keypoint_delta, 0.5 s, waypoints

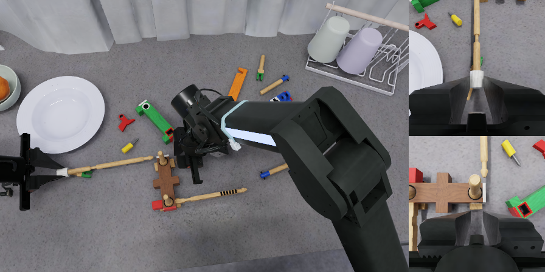R -60 713 235, -43 90 -6, -17 -2 98, 18. L -334 704 195, 62 77 15, 18 5 -98, 19. Camera 756, 1 92 38, 100 -1 0

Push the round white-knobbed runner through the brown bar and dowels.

R492508497498498503500499494 L497518494497499510505502472
